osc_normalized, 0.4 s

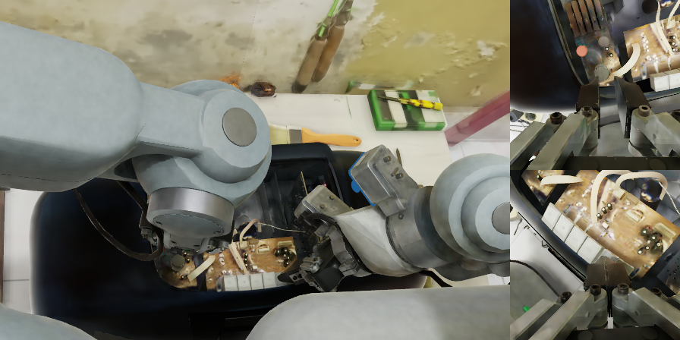R 236 8 193, 11 40 -91, 71 -68 -21, 0. L 260 135 238, 14 -4 -99, -21 -98 1, 13. Camera 1 201 893, 47 -21 -85, -11 -98 18

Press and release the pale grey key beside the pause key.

[0.011, -0.041, 0.098, 0.000, 0.000, 0.000, 1.00, -0.116, -0.250, -0.066, 0.006, 0.043, 0.003, 0.75]
